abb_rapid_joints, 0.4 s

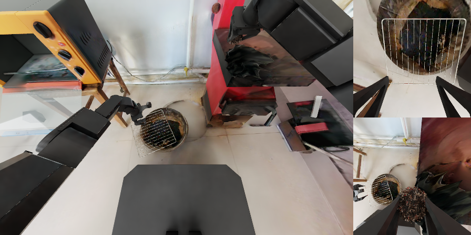R joints -70 32 58 -89 -55 -41 87, 694 -194 682, 48 6 -88, 8 -100 -3, 39. L joints 36 -24 -37 43 8 -55 -39, 586 255 263, 9 -19 -98, -91 -41 -1, 90. Torso joints 260. Base. Camera 219 26 898, 50 0 -86, 0 -100 0
T_ROB_R: MoveAbsJ [-70.2,32.0,57.9,-88.8,-55.3,-41.4,87.0], vmax, fine, tool0;
T_ROB_R: g_MoveTo 39.0;
T_ROB_L: MoveAbsJ [36.5,-24.1,-37.1,42.8,8.2,-55.0,-39.3], vmax, fine, tool0;
T_ROB_L: g_MoveTo 89.7;
Set_torso [260.0];
Set_base [0.0,0.0,0.0];

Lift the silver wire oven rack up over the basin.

T_ROB_R: MoveAbsJ [-72.6,31.7,65.4,-97.2,-57.7,-51.0,84.7], vmax, fine, tool0;
T_ROB_R: g_MoveTo 34.1;
T_ROB_L: MoveAbsJ [37.3,-23.1,-38.7,39.5,5.8,-54.3,-35.5], vmax, fine, tool0;
